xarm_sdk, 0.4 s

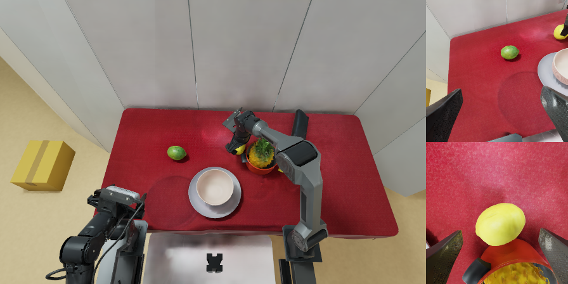R 392 -106 75, 16 -1 -99, 74 -67 13, 99. L 100 271 256, 80 -12 -58, -22 -97 -10, 100. Camera -118 -4 962, 50 2 -87, 3 -100 0
right.set_servo_cartesian([392.2, -106.0, 74.8, 172.7, -6.1, 48.6])
right.set_gripper_position(847)
left.set_servo_cartesian([99.6, 271.2, 255.9, -170.7, -53.6, -20.0])
left.set_gripper_position(850)

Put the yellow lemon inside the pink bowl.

right.set_servo_cartesian([398.3, -107.4, 27.5, 172.8, -5.9, 48.5])
right.set_gripper_position(816)
left.set_servo_cartesian([99.6, 271.0, 255.9, -170.7, -53.7, -20.0])
